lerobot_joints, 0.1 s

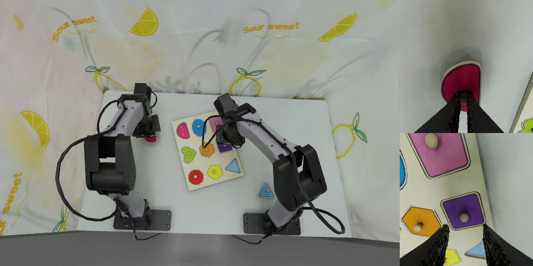R joints 28 104 72 -55 -1 28, 293 -67 55, 3 3 -100, 0 -100 -3, 41. L joints 1 105 69 -55 0 -15, 317 235 39, -2 -1 -100, 27 -96 0, 10. Camera -5 42 910, 36 -1 -93, 3 -100 2
{"right_j1.pos": 28.4, "right_j2.pos": 104.4, "right_j3.pos": 72.3, "right_j4.pos": -55.4, "right_j5.pos": -1.3, "right_j6.pos": 27.8, "right_grip.pos": 44, "left_j1.pos": 1.1, "left_j2.pos": 105.0, "left_j3.pos": 69.1, "left_j4.pos": -55.1, "left_j5.pos": 0.2, "left_j6.pos": -14.9, "left_grip.pos": 10}

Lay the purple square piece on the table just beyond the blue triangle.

{"right_j1.pos": 28.9, "right_j2.pos": 105.6, "right_j3.pos": 72.5, "right_j4.pos": -55.6, "right_j5.pos": -0.2, "right_j6.pos": 28.7, "right_grip.pos": 44, "left_j1.pos": 1.6, "left_j2.pos": 103.8, "left_j3.pos": 69.1, "left_j4.pos": -55.1, "left_j5.pos": -0.3, "left_j6.pos": -14.0, "left_grip.pos": 0}
